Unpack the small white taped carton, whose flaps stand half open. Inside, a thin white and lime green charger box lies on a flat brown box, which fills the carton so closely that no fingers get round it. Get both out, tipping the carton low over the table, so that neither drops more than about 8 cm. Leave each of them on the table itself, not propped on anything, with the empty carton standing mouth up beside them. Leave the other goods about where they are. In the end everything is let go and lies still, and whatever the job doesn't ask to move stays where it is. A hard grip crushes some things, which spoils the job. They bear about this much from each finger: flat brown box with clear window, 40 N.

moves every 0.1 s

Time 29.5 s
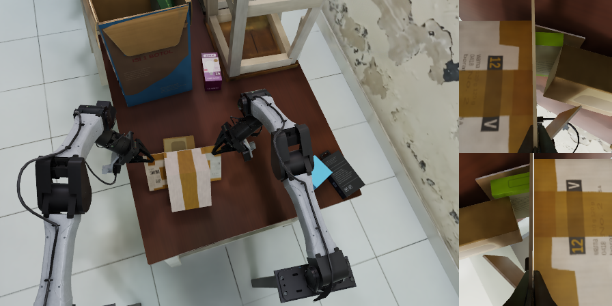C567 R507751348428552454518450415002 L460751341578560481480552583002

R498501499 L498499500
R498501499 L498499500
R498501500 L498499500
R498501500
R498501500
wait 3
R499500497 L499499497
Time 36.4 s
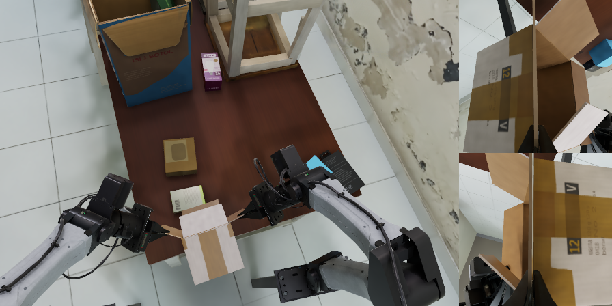C567 R526714289431570481549526417002 L479716282569572499529474592002

R521488542535483500498 L515479564530504508499
R522489549536483499498 L516481568530505508499
R517494540530485498498 L511486558524502506499
R516498542530485497498 L509489558523501506499
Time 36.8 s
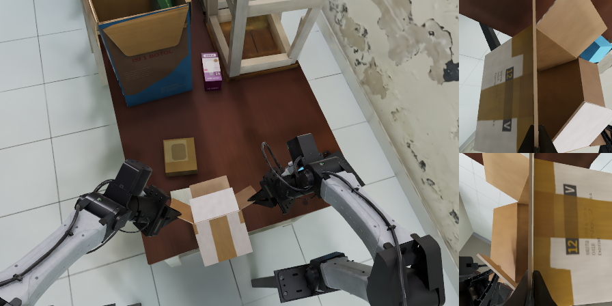C567 R532710298432573492555543428002 L486712292564577507542458580002

R516501546530484496498 L510491561522501506499
R515501546528486496498 L508492559520500505499
R515502551531486495498 L509493562522501506499
R515504554533486494498 L510493564524501506499
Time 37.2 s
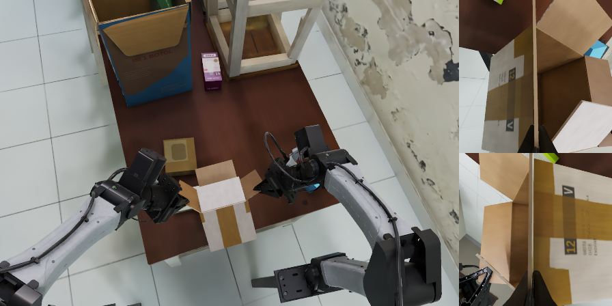C567 R536710307434575499560552439002 L490712301559580513552450569002

R513505550530487495498 L507493560521499504499
R513507556534488494498 L508495563524499505499
R513509560537487493498 L508496567526499505499
R515512567541488492498 L511498574530501506499
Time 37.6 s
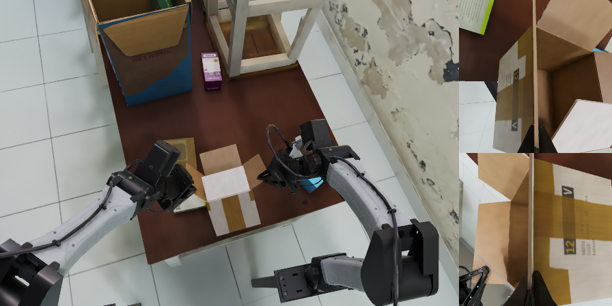C567 R539712316436576509564559451002 L495715310553582521563446556002

R516515571543488490498 L512500578531501506499
R513512560538489491498 L507495567526498503499
R514514560538490489498 L506494567526498503499
R515517562540490487498 L506494569527498503499
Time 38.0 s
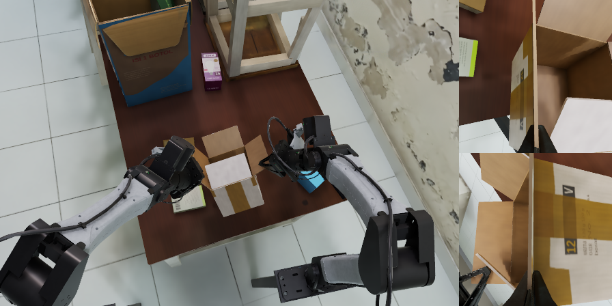C567 R541715327437574522566566466002 L498720321546583533572444540002

R515517556535492487498 L505492564523497501499
R516518559538493486498 L505493565525497501499
R515517562541494484498 L505492567528497502499
R515518565545495482498 L505493569532497503499
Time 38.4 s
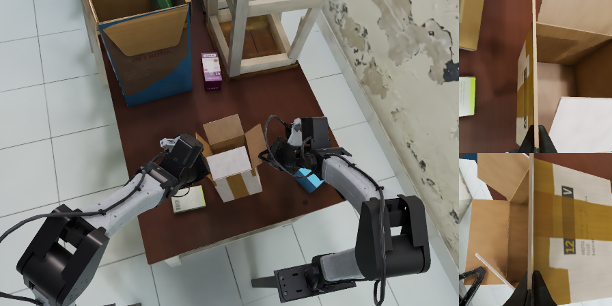C567 R542721335439572533570569480002 L500726330539581543579446529002

R515516566547497481498 L505493568533497503499
R513515560545498481498 L504492560531496502499
R512513555543499482498 L503491554529496500499
R512515545536500483498 L502492545523496498499
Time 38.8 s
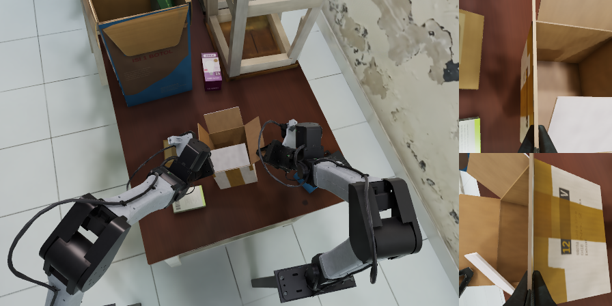C567 R542729341442569543574567495002 L501733336532577554585451519002

R511514537529501485498 L502493537518497496499
R511512532525501486498 L502493531515497494499
R510508530522501487498 L502491529513497493499
R511508528521500488498 L503490527512497492499
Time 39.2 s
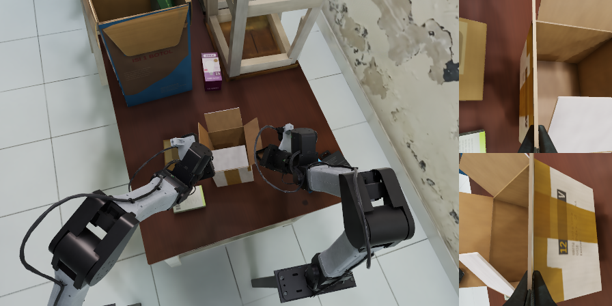C567 R542735343444568548577564500002 L501738338529576559588455515002

R511507526520500488498 L503489527512497492499
R512507525519501488498 L503489526512497492499
R512507524519501488498 L503489526512497492499
R511508523518501488498 L502489526511497492499
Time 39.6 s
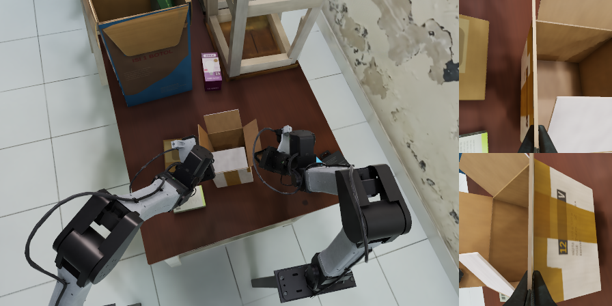C567 R542737342445568548578563501002 L501740338528576559589456515002

R512509523518501488498 L502489526511498492499
R512508523518501488498 L502488527511498492499
R512505523518501489498 L503486527512498492499
R512503523517501489498 L503485527511498492499
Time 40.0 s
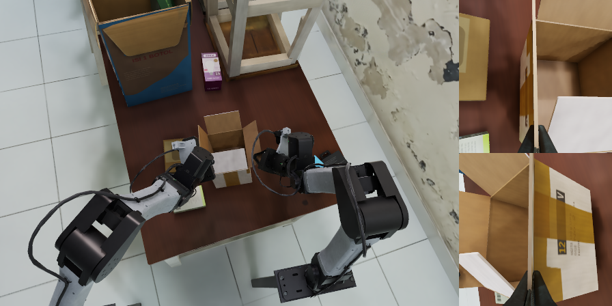C567 R542739342445568549578562502002 L501742338527576559589457515002

R511502523517501489498 L502485526511497491499
R511502523516501489498 L502484526511497491499
R512502523516501489498 L502484526511497491499
R512503522516501489498 L503484526510498491499
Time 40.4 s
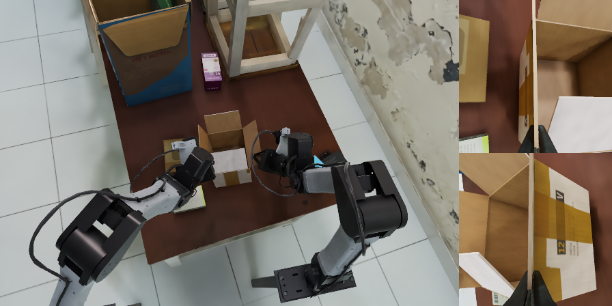C567 R542740343446568549579561503002 L501742338527575560589456514002

R511500521515501490498 L502484525510498492499
R509496520514501492498 L502484522509498492499
R507492519513501494498 L503483519508499493499
R505490516511501497498 L502485516506499494499
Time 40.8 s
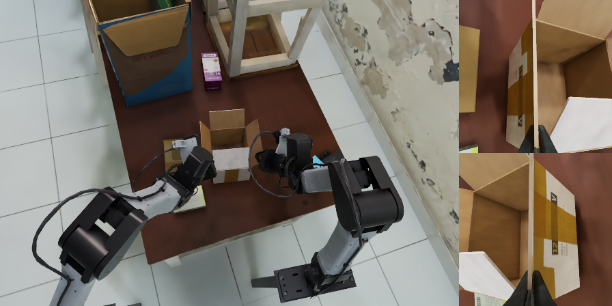C567 R544742345451569553584555506002 L503740341531571564587452512002

R503490513509501499498 L500488513504499496499
R501490510507501500498 L499492509503498498499
R500493507505500501498 L499494506
R500495505503500501498 L499496504
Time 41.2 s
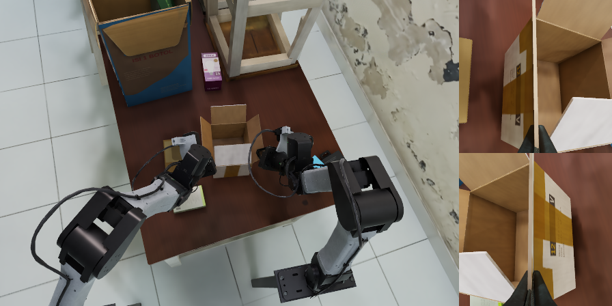C567 R545740348452566558584553509002 L503738343533568566585449510002

R500496503 L499497503
R500498502 L499498502
hold
hold
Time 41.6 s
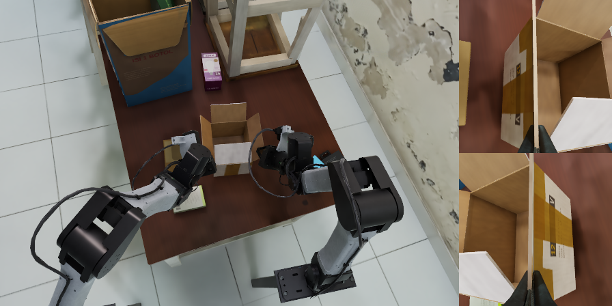C567 R545740348452565559584553510002 L503738344533567566585449510002

hold
hold
hold
R500509499498500503498 L500506499499499502499
